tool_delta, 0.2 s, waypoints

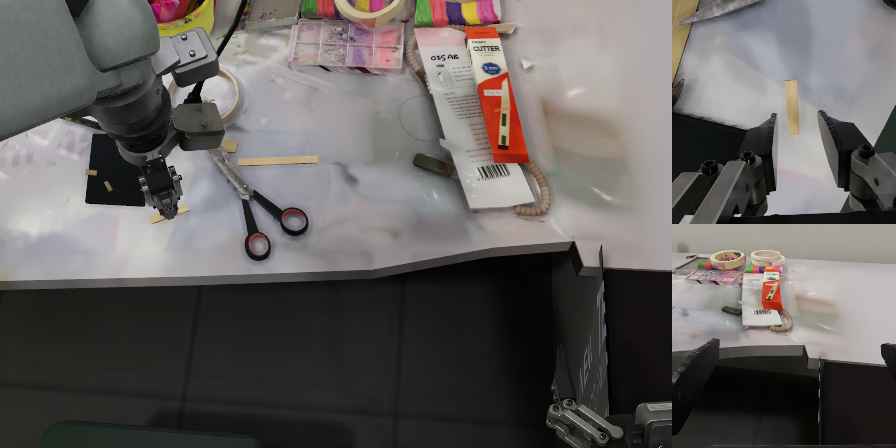R 250 826 292, -5 28 96, 100 -1 5, 100. L -186 938 494, 0 100 -1, 38 -1 -92, 26. Camera 972, 0 90 45, 100 0 0

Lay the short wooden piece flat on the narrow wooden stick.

L500499501500500500499
